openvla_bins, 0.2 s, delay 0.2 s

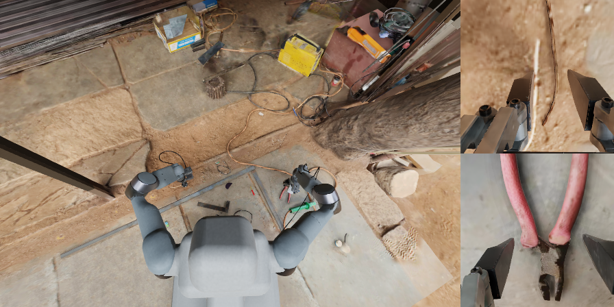R 434 253 1540, -2 41 91, -93 -33 13, 64. L -337 232 1544, -1 41 91, 47 81 -36, 30. Camera 1528, 1 -41 -91

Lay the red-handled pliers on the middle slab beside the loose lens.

128 129 132 128 128 128 166 128 129 131 128 128 128 78
